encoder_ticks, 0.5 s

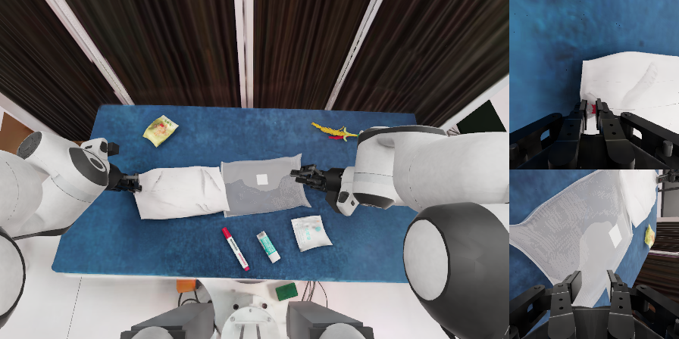R joints -2 22 -5 -140 94 127 67, 481 -162 58, 32 75 -58, 23 53 82, 32. L joints 11 18 3 -140 -34 151 -5, 454 346 43, 3 -26 -96, 9 -96 27, 10. Camera 193 -12 860, 36 -2 -93, -1 -100 1
2025,2300,1993,452,3120,3488,2809,32,2177,2255,2086,460,1657,3762,1996,10

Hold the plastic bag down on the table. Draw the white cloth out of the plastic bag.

2026,2292,1993,449,3117,3491,2815,32,2177,2253,2086,460,1660,3760,1988,0
